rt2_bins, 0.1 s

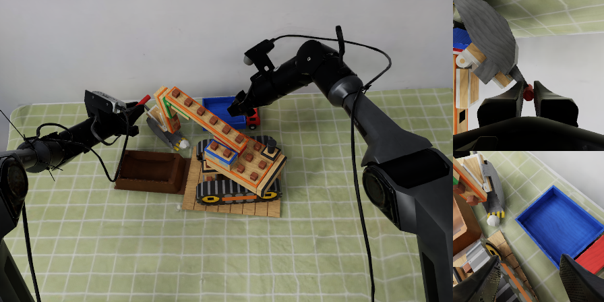R 508 2 132, 20 63 -75, 78 -56 -26, 54. L 533 254 99, 76 -56 -32, 56 82 -12, 12. Camera 13 -3 711, 54 5 -84, 1 -100 -5

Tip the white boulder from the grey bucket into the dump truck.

0 128 128 128 128 128 128 116 127 127 128 128 128 128 238
